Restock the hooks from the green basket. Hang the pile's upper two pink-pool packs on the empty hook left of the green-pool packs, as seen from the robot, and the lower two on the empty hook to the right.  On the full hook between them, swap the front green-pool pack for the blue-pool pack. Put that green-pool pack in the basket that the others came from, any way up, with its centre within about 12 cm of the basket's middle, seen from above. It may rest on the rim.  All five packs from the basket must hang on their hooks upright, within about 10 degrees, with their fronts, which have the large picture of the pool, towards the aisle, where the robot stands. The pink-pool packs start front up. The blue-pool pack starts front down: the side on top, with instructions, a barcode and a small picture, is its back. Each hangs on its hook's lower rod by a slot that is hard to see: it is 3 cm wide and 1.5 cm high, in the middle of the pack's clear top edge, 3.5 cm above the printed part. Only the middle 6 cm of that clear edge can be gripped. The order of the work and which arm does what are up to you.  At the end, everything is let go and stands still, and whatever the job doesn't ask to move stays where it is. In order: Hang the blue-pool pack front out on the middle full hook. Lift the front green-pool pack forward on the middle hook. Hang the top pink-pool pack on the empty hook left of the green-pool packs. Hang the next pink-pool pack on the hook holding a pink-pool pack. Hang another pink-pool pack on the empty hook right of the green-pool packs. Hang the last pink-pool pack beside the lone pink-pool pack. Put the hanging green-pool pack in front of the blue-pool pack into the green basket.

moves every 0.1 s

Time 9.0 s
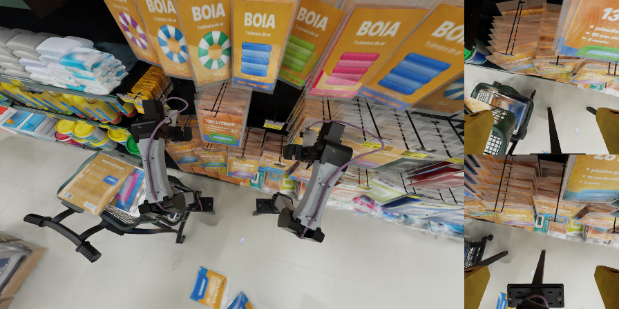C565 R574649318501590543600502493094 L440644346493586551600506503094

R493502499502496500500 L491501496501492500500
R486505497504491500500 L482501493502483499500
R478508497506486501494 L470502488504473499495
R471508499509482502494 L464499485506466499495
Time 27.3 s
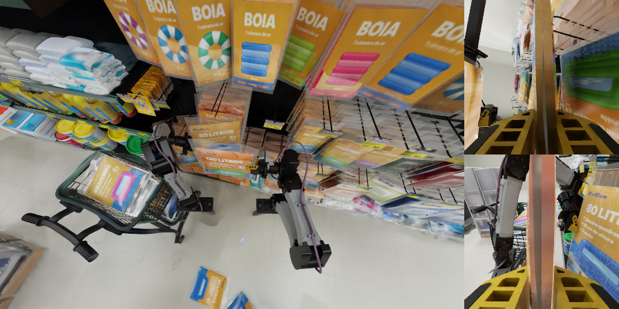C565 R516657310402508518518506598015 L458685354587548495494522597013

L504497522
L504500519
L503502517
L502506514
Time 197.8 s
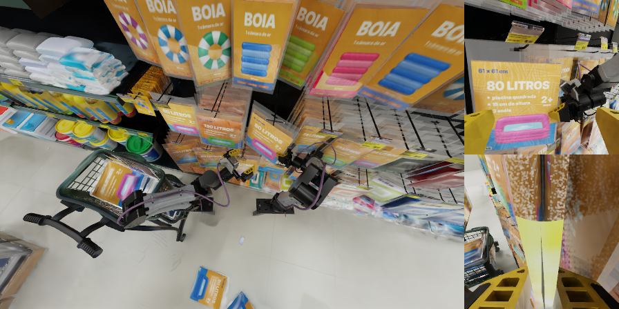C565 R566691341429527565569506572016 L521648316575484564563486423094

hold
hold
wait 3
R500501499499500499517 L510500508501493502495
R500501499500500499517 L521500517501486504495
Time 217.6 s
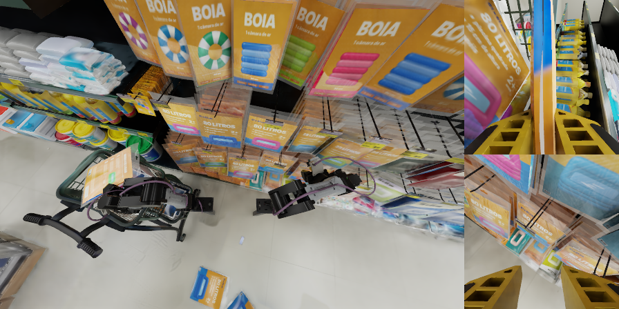C565 R601686312490572569593482532035 L338688297421533551472406518014

L477470487495488521490
L479470486496487519490
L479470486496487519490
L479469486496487519490
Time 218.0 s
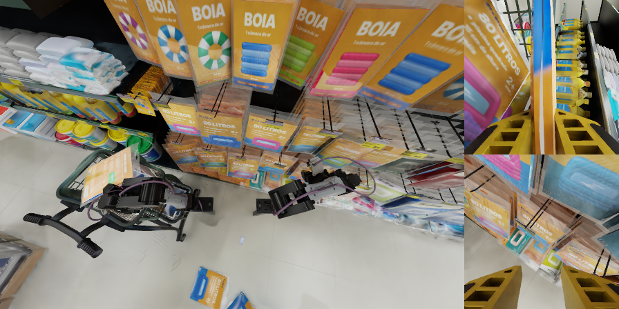C565 R601686312490572569593482532035 L337688297421532551473405518014

L479470486496487519490
L480469485496487518490
L481470484496488517490
L483470484497489516490
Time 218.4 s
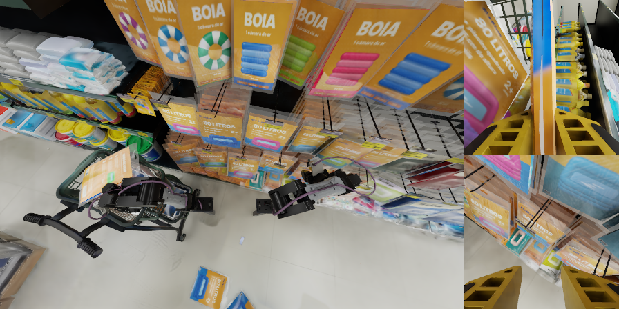C565 R601686312490572569593482532035 L336688297418531549476405519015

L485471484497490515490
L487472487498492514490
L488472489498493514490
L488472489498493514490
L492472488498493514490
L496473486498493514490
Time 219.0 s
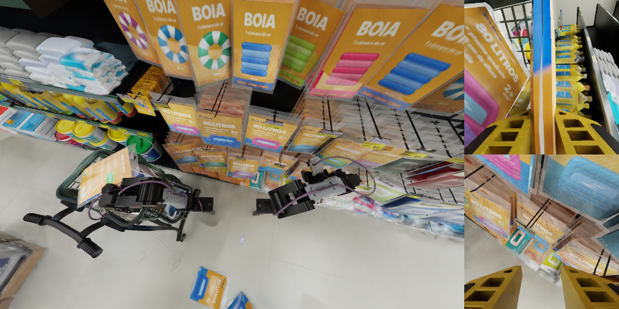C565 R601686312490572569593482532035 L335688297417530548476405519015

L501473484498493514490
L506474483498494513490
L505472484499495512490
L503468486499496511490
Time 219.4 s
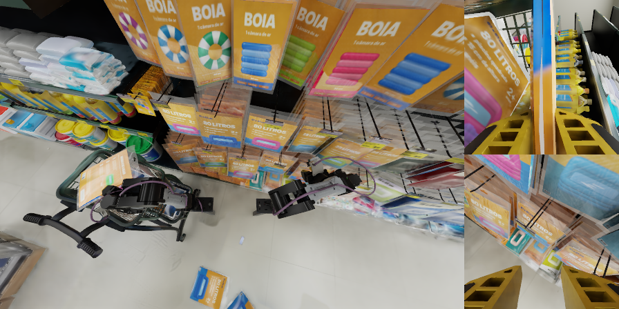C565 R601686312490572569593482532035 L337687293415529544478404519015

L500466489499497511490
L499465491499498511490
L499469493500498510490
L499472494500498510490
